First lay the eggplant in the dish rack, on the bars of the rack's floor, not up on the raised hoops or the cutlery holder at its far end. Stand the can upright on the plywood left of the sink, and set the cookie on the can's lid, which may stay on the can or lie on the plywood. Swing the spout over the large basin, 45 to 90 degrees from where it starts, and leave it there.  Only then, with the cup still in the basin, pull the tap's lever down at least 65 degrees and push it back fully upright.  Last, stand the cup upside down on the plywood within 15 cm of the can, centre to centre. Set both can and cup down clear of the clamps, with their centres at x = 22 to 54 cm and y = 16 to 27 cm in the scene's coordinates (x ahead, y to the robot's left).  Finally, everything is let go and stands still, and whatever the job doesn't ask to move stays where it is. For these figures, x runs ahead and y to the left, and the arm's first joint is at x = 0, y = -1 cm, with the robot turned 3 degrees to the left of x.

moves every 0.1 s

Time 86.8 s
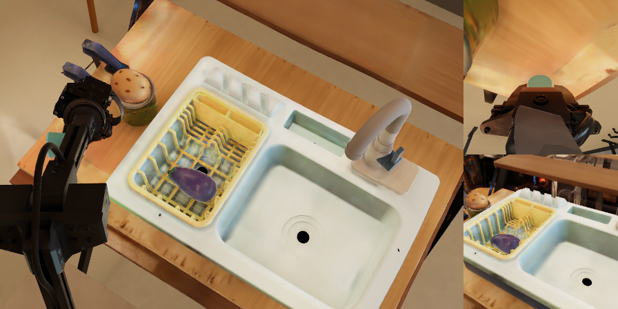C565 R438700345458591497493500600035

R500492501501499493490
R500483503503499486490
R500480504504499483490
R499481503503499483490
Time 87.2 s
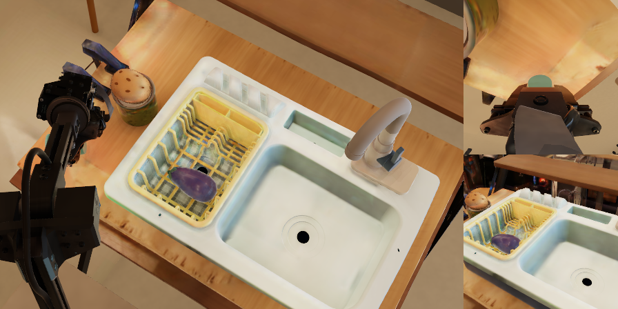C565 R439698344475597495494503600035

R498486504503499490490
R496491503503499498490
R499495502
R500495503
R500496502
R500495502
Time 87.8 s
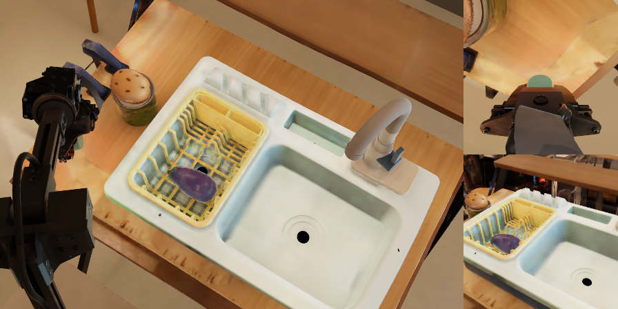C565 R439696345479598497493502600035

R500496502
R500498502
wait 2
R501501500500500492490
R501501499500500484490
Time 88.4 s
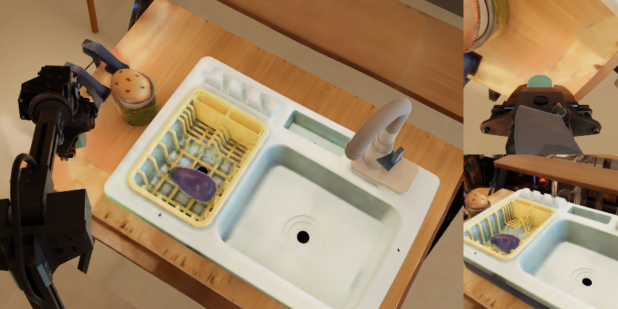C565 R440695345488599498494501600035

R497502499500498482490
R496503498500498482490
R498503498500499482490
R499502498500499481490
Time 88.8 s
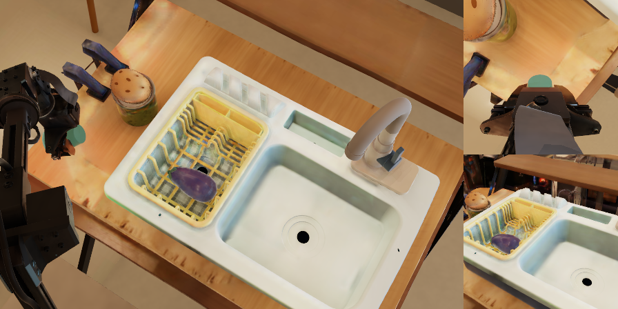C565 R440693345515599502494499600035

R498503498499499481490
R497503497499498481490
R497503498499499482490
R498504498499499482490
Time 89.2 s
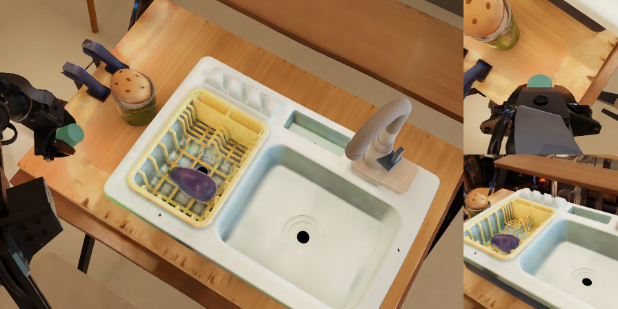C565 R440693345540591503493499600035

R498504498499499481490
R498503498499499481490
R498504497499499481490
R499504498499500481490
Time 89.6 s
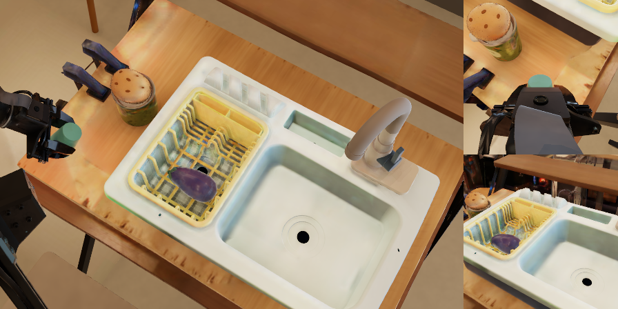C565 R440692344564577505493500600035

R499504497499500481490
R499503498499499481490
R499504498499499481490
R498505498499500481490
